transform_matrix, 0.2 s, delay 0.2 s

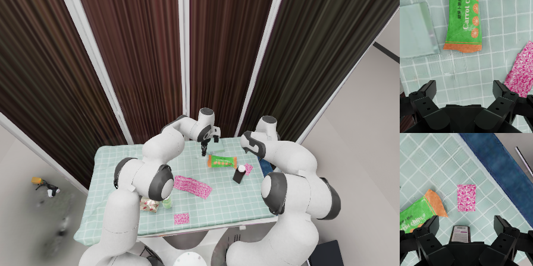R 603 -360 170, 0 0 -100, -56 -83 0, 81. L 642 -52 162, -3 1 -100, -100 0 3, 85. Camera -50 -20 1161, 64 0 -77, 2 -100 2
right matrix: 0.831 -0.557 0.001 0.603 -0.557 -0.831 0.000 -0.360 0.001 0.000 -1.000 0.170; gripper: 0.081
left matrix: 0.002 -1.000 -0.028 0.642 -1.000 -0.003 0.011 -0.052 -0.011 0.028 -1.000 0.162; gripper: 0.085

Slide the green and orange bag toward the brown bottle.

right matrix: 0.831 -0.556 -0.002 0.602 -0.556 -0.831 0.007 -0.359 -0.005 -0.005 -1.000 0.193
left matrix: 0.003 -1.000 -0.028 0.641 -1.000 -0.003 0.005 -0.052 -0.005 0.028 -1.000 0.163
